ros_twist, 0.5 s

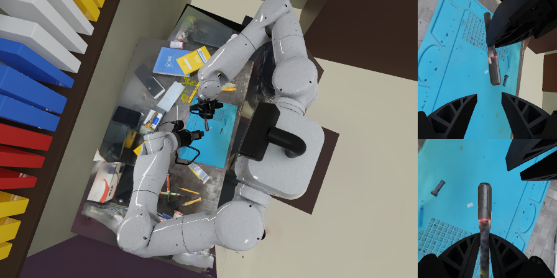R 256 -124 56, -6 30 -95, 84 52 12, 11. L 241 -30 76, -40 -53 -74, -71 -33 62, 41. Camera 126 130 1091, 6 -15 -99, -92 -40 0

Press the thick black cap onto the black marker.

right_twist: {linear: {x: -0.005, y: -0.046, z: -0.023}, angular: {x: -0.09, y: 0.10, z: 0.47}}
right_gripper: {position: 0.000}
left_twist: {linear: {x: -0.011, y: 0.051, z: -0.005}, angular: {x: 0.24, y: -0.08, z: 0.21}}
left_gripper: {position: 0.042}
